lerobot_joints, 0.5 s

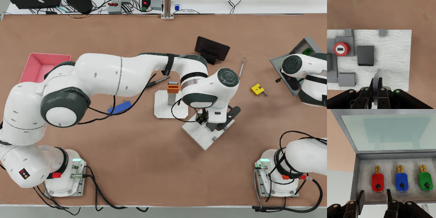R joints 2 -21 -6 -160 -83 129 -51, 409 -702 230, 29 -76 -58, 93 36 0, 42. L joints -48 43 -38 -80 25 113 49, 186 -160 171, -5 1 -100, -69 73 4, 8. Camera -96 30 1036, 36 0 -93, 0 -100 0
{"right_j1.pos": 1.7, "right_j2.pos": -20.7, "right_j3.pos": -5.5, "right_j4.pos": -160.4, "right_j5.pos": -82.7, "right_j6.pos": 129.2, "right_j7.pos": -50.8, "right_grip.pos": 47, "left_j1.pos": -48.0, "left_j2.pos": 43.2, "left_j3.pos": -37.7, "left_j4.pos": -80.4, "left_j5.pos": 24.7, "left_j6.pos": 113.1, "left_j7.pos": 49.1, "left_grip.pos": 9}

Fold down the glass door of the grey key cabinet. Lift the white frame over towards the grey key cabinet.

{"right_j1.pos": 1.8, "right_j2.pos": -19.8, "right_j3.pos": -5.5, "right_j4.pos": -159.9, "right_j5.pos": -82.5, "right_j6.pos": 129.0, "right_j7.pos": -50.6, "right_grip.pos": 47, "left_j1.pos": -53.5, "left_j2.pos": 50.5, "left_j3.pos": -35.0, "left_j4.pos": -67.9, "left_j5.pos": 28.2, "left_j6.pos": 109.4, "left_j7.pos": 52.1, "left_grip.pos": 0}
